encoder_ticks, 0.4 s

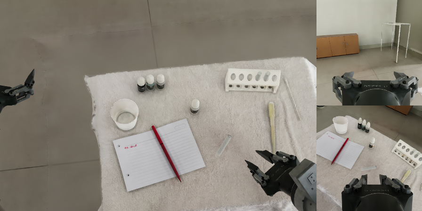R joints -127 50 80 131 18 -28 -49, 292 -355 104, 60 33 -73, 62 -76 18, 30. L joints 85 -77 -33 -116 -11 25 5, 538 212 96, 95 -16 -27, -17 -99 -2, 102. Camera 12 -143 957, 43 0 -90, -1 -100 0
603,2619,2957,3540,2248,1728,1492,30,3018,1176,1674,728,1928,2332,2102,102

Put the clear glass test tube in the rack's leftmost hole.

550,2380,3015,3472,2166,1848,1368,30,3018,1176,1674,728,1928,2332,2102,102
